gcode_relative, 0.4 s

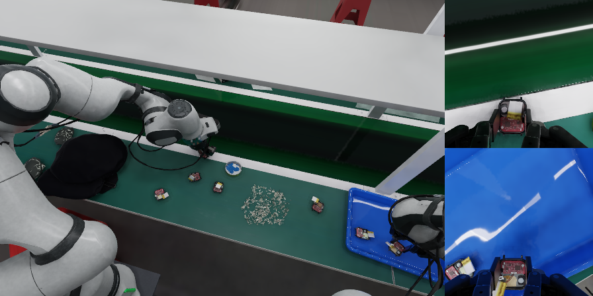R 354 -542 56, 1 -2 -100, -56 -83 1, 35. L 558 185 17, 25 -9 -96, -20 -98 4, 36. Camera 13 -42 869, 56 15 -81, 26 -97 0

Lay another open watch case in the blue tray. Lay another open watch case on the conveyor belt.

T1 G91 G1 X-7.3 Y4.9 Z11.1 A-0.8 B-0.8 C0.3 S0.1
T2 G91 G1 X-46.3 Y-1.1 Z-19.5 A-1.4 B4.2 C1.5 S0.3
